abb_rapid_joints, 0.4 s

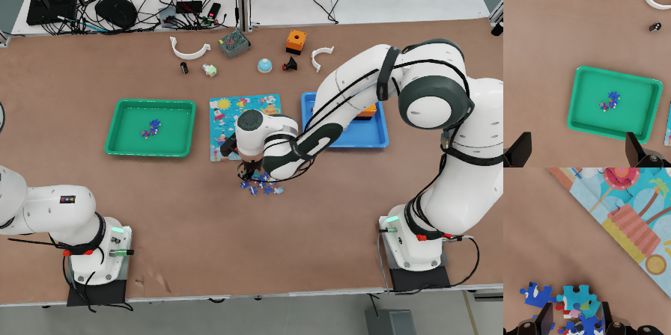R joints 38 31 28 -121 -25 146 37, 211 -4 35, -1 -2 -100, 74 -67 1, 50. L joints 3 -3 -9 -91 2 87 -12, 530 491 506, 0 4 -100, 10 -99 -4, 90. Camera -233 9 1076, 41 0 -91, -4 -100 -1
T_ROB_R: MoveAbsJ [38.2,30.9,28.0,-121.1,-25.1,146.1,36.8], vmax, fine, tool0;
T_ROB_R: g_MoveTo 50.2;
T_ROB_L: MoveAbsJ [2.7,-3.4,-8.5,-90.5,2.5,87.2,-11.5], vmax, fine, tool0;
T_ROB_L: g_MoveTo 89.6;

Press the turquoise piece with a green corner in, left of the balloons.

T_ROB_R: MoveAbsJ [38.8,32.5,27.1,-120.6,-26.2,148.1,37.5], vmax, fine, tool0;
T_ROB_R: g_MoveTo 50.0;
